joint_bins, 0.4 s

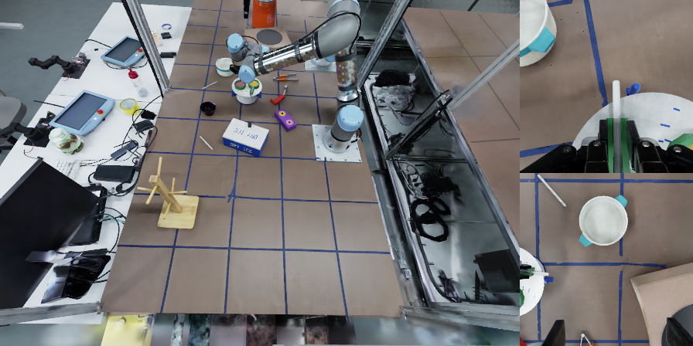R joints 93 -86 82 -91 -90 2, 534 -207 359, 6 2 -100, 2 -100 -1, 88. L joints -104 -115 -96 -56 65 86, 547 -14 117, -7 -42 -91, -99 17 0, 20. Camera 467 1124 1014, -4 -47 -88, -100 -2 5

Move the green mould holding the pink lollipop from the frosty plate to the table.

128 128 128 128 128 128 255 128 131 131 122 128 128 0
